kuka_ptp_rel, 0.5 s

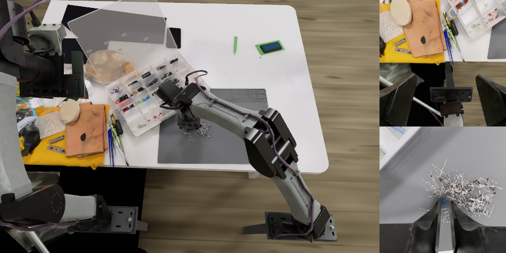R joints 50 137 114 -58 18 52, 326 43 21, 33 -8 -94, -6 -100 6, 13. L joints 11 85 109 -87 6 9, 271 349 314, 46 -1 -89, 1 -100 1, 87. Camera -38 33 814, 42 2 -91, 4 -100 0

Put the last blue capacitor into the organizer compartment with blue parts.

R: PTP_REL {A1 0.01, A2 0.62, A3 0.60, A4 -0.33, A5 0.21, A6 -0.01}
R: GRIP(10.2)
